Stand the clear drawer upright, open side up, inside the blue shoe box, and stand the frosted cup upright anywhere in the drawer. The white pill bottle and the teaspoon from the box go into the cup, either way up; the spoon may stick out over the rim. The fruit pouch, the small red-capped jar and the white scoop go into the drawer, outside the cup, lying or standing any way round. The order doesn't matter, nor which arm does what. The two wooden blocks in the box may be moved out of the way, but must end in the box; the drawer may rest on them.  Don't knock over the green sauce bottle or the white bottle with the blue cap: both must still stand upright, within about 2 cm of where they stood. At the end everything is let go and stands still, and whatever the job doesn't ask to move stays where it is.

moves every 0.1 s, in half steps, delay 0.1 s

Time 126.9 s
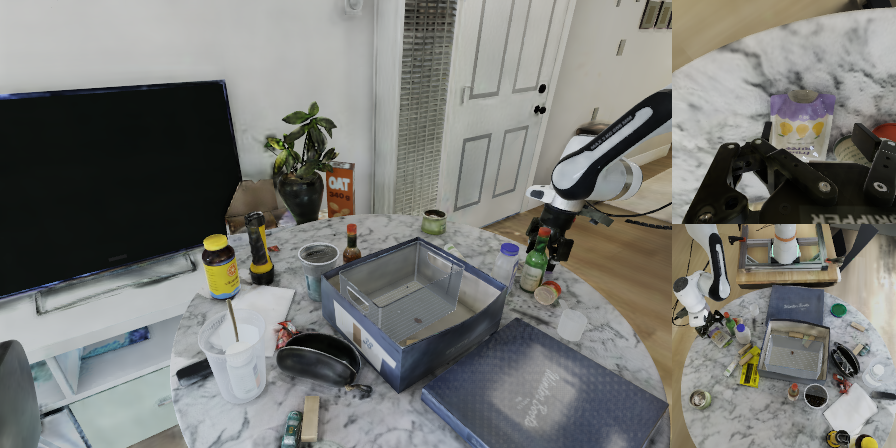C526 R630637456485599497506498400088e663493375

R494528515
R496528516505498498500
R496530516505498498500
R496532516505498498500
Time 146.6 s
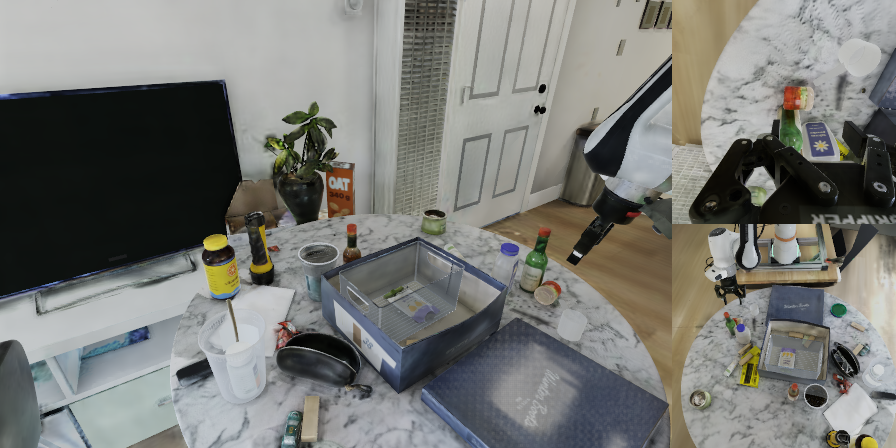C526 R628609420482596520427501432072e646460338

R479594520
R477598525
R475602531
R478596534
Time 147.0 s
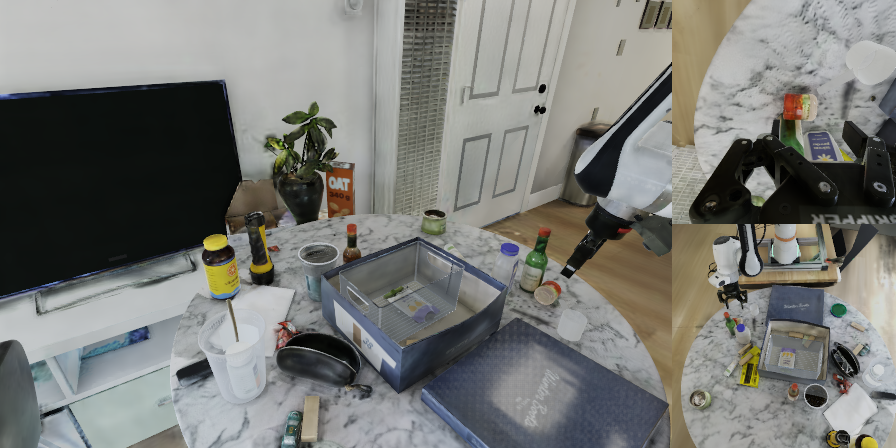C526 R626619421483596521427502432072e649465348

R481580531
R482570529
R485560528
R485554526
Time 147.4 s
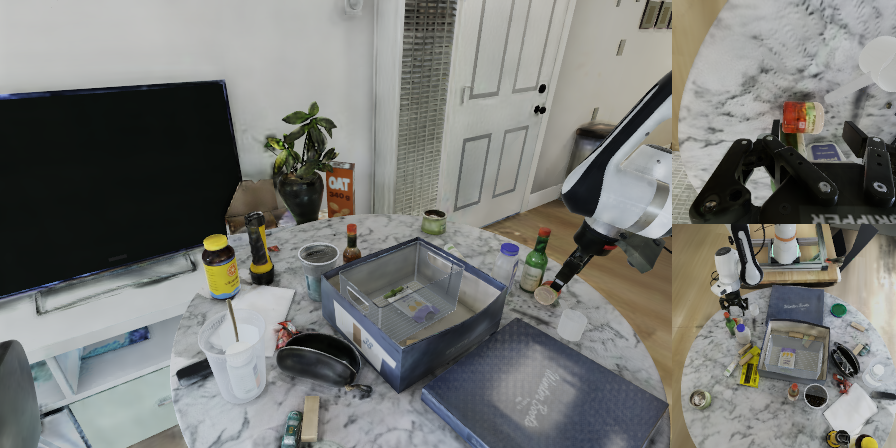C526 R624629423482596520426501433072e652473359

R489546523
R490540520
R491536518
R493534519
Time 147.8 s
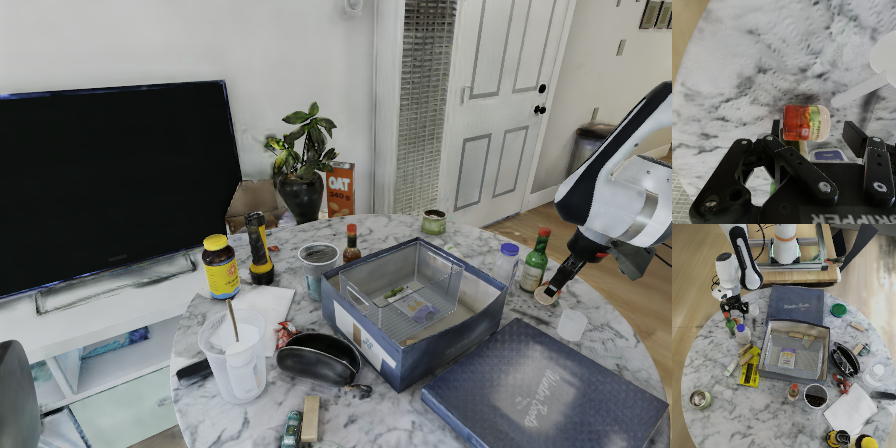C526 R623634424482596520426500433072e653478364

R493534517
R493534517
R494532515
R494526515
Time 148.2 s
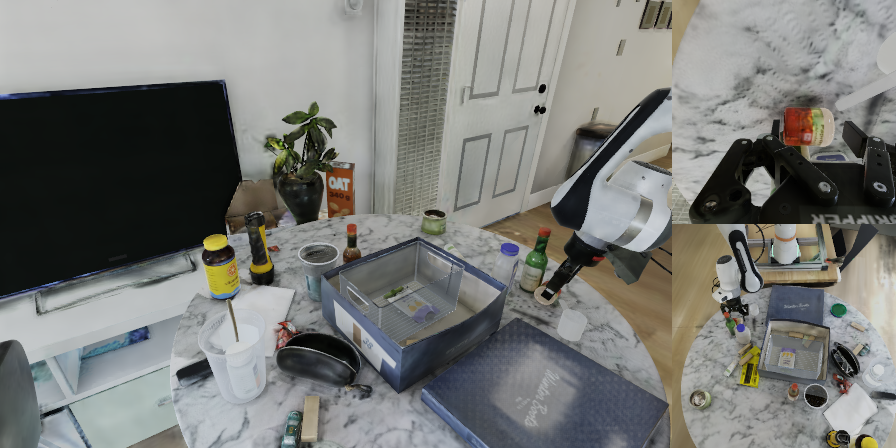C526 R623637425482596520426500433072e653480367

R495520513
R496516511
R496514511
R498514510
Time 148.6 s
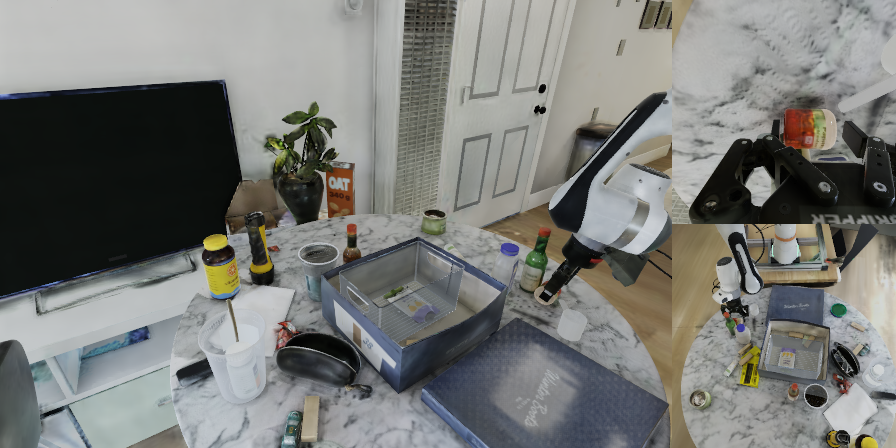C526 R622638426482596520426500433072e653482368

R497512507
R498508506
R497504503
hold
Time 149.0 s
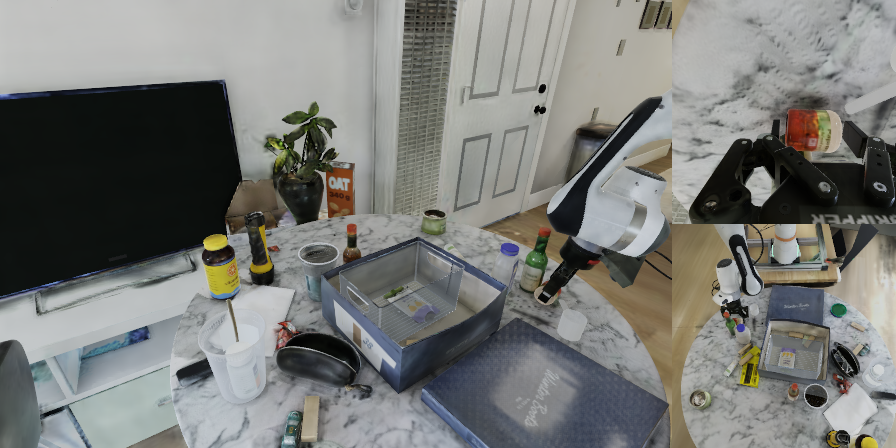C526 R622640427482596520427501431072e653483369

hold
hold
hold
hold
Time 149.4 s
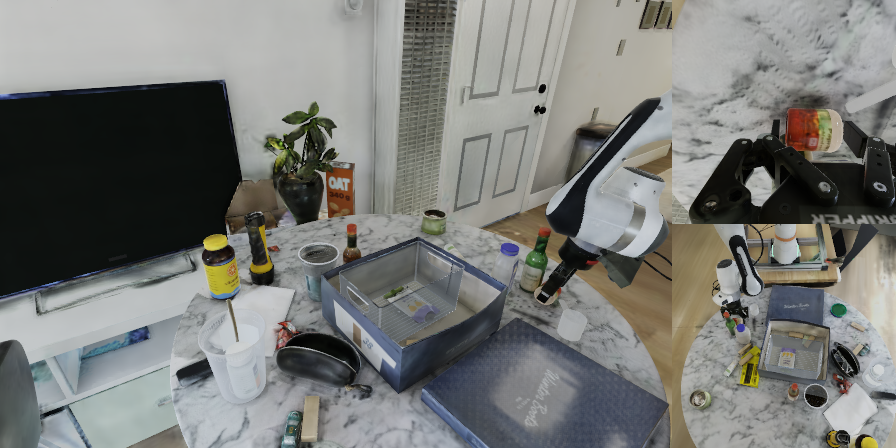C526 R622640427482596521427501432072e652483369

hold
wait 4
R501498498500500500460
R501498498500500500460
R501498498500500500460
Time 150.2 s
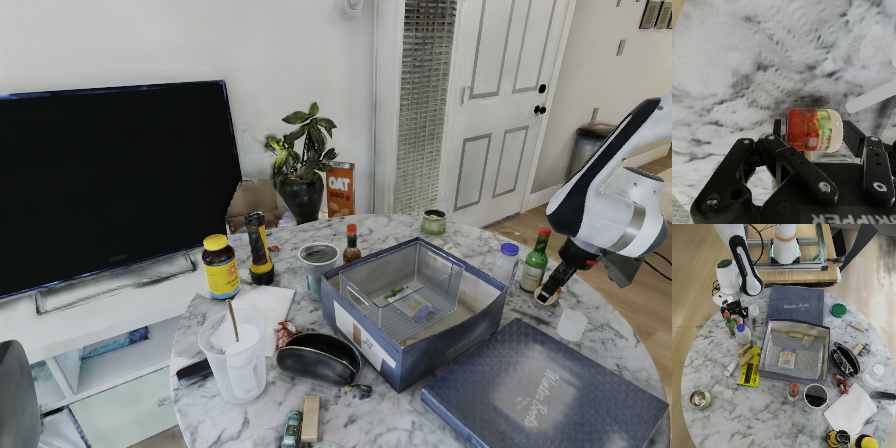C526 R622640427482596521427501432064e652483369

R501498498500500500460
R501498498500500500460
R501498498500500500460
R501498498500500500460
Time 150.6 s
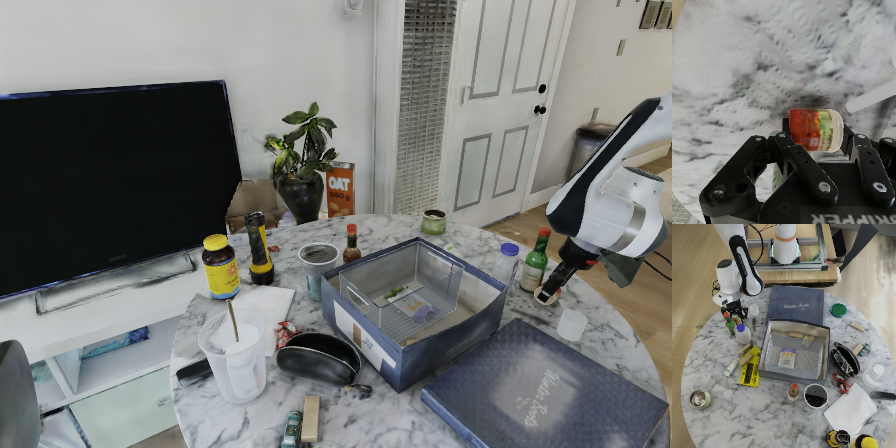C526 R622640427482596521427501432053e652483369

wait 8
R507472494
R511446489
R516404482
R518372475
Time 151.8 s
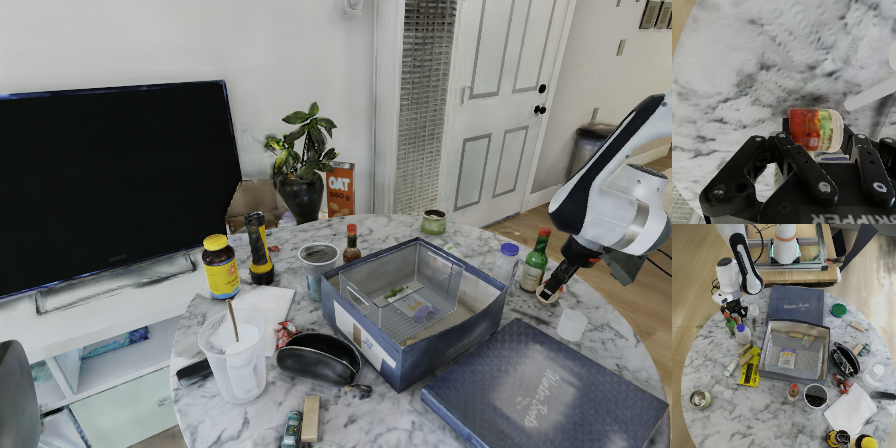C526 R623637427483596522426502432053e652480366

R514348475
R511334477
R506330479
R501330481
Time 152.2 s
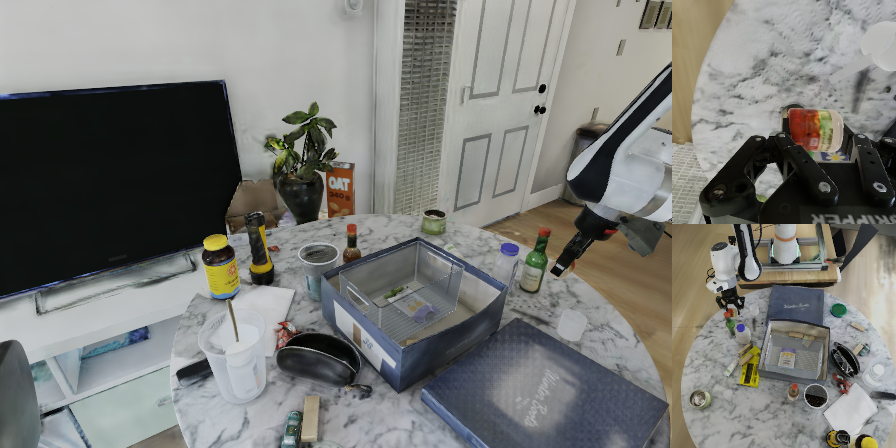C526 R625617426482596522427502432053e649466350

R483336483498504495490
R468342488498506488490
R442378490497506486490
R426412492498506484490
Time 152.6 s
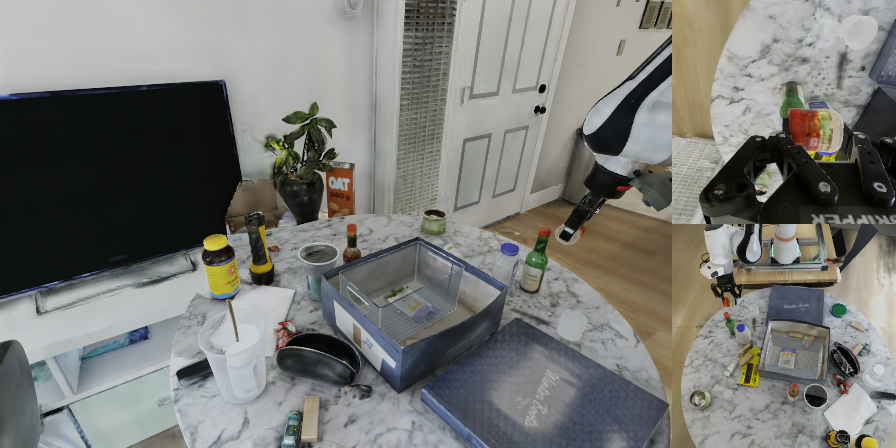C526 R622594426485596522426504433053e640457328

R415442497497508486490
R408470505496508488490
R402486513495506490490
R399494522497506490490
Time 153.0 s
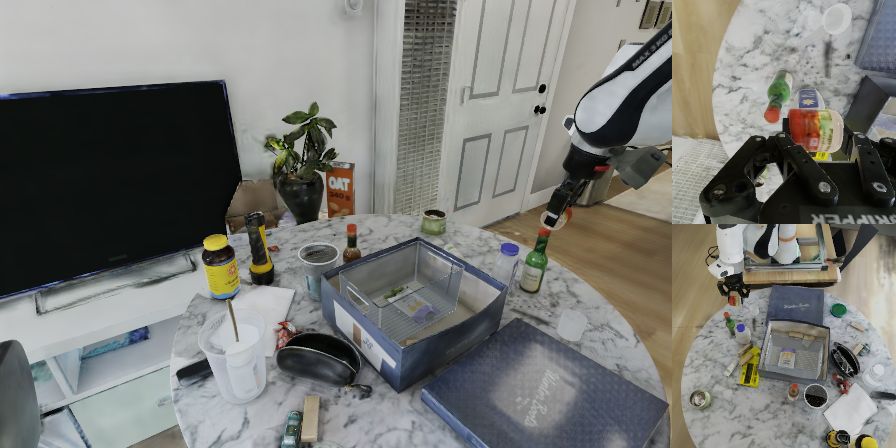C526 R611586424495597523424511436053e634455318

R423496526497504497490
R420504529494506498490
R417510532494506498490
R401514534493506495490
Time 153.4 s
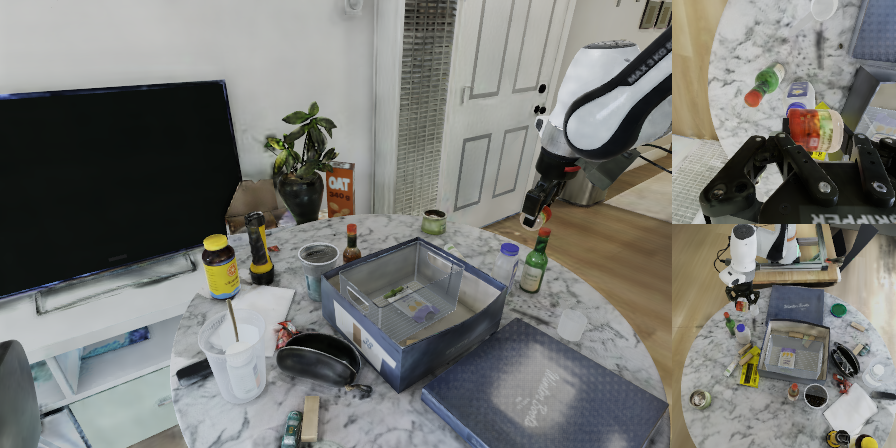C526 R600586424503597524424517438052e634456321

R415510531494506500490
R410512531494506500490
R404514531494506498490
R389516529493506495490
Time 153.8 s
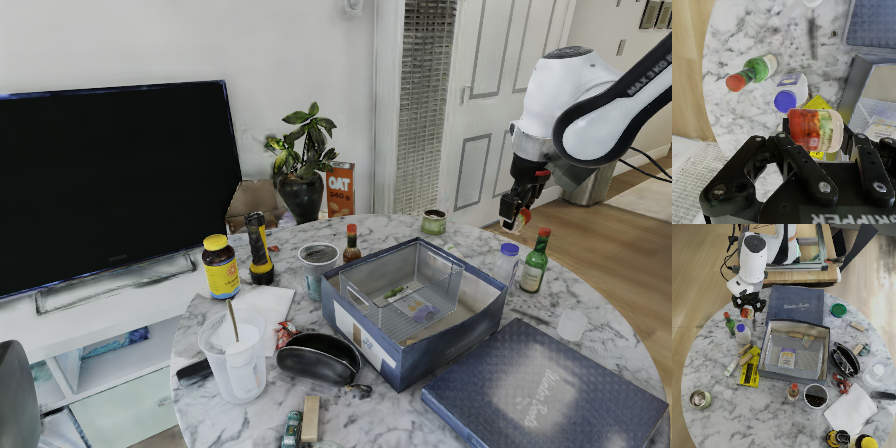C526 R590588426508597524423521440052e637458330

R408514526494506498490
R407516528493506497490
R408520530494506493490
R397522532495508491490
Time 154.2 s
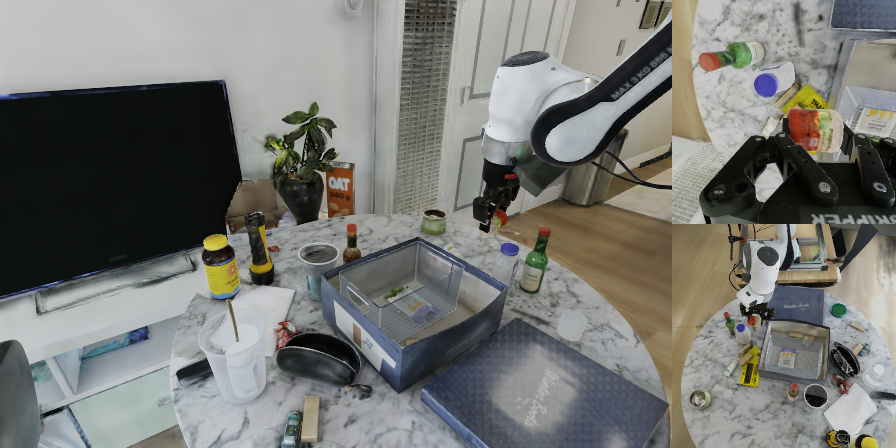C526 R578590427512596524423524441052e638461339

R414520528494506493490
R412524528494506493490
R411526529495506491490
R399530531495508490490
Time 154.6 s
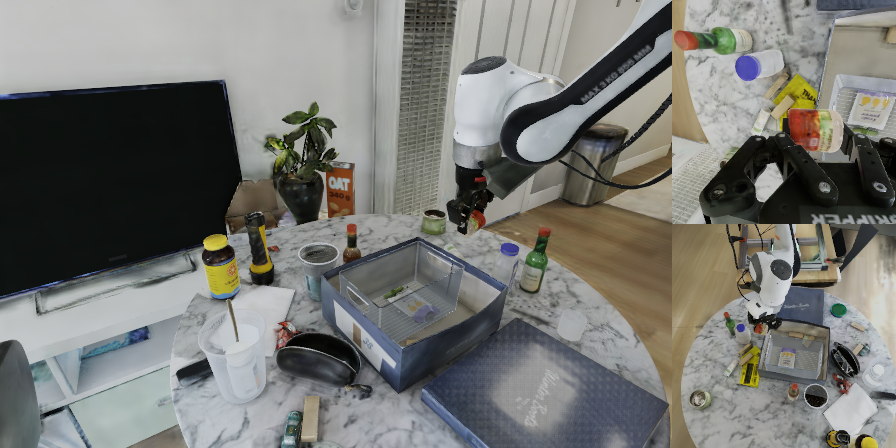C526 R567591428516596523422527443052e635466349

R416526527495506491490
R415530525493506491490
R421530525493506491490
R423528526495506491490
